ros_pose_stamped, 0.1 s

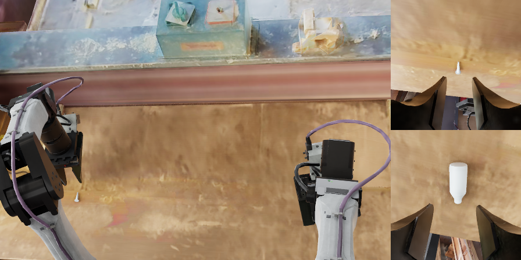R 360 -121 66, 34 22 -91, 54 -84 0, 60. L 224 475 50, -8 -1 -100, 51 -86 -3, 36. Camera -37 -219 1089, 40 37 -84, 44 -88 -18
right_pose: {position: {x: 0.3601, y: -0.1211, z: 0.0660}, orientation: {x: -0.938, y: -0.277, z: -0.199, w: 0.060}}
right_gripper: {position: 0.0596}
left_pose: {position: {x: 0.2244, y: 0.4748, z: 0.0501}, orientation: {x: -0.964, y: -0.262, z: 0.042, w: 0.007}}
left_gripper: {position: 0.0359}

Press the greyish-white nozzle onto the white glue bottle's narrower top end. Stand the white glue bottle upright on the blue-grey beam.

right_gripper: {position: 0.0595}
left_pose: {position: {x: 0.2236, y: 0.4734, z: 0.0506}, orientation: {x: -0.964, y: -0.263, z: 0.045, w: 0.005}}
left_gripper: {position: 0.0356}
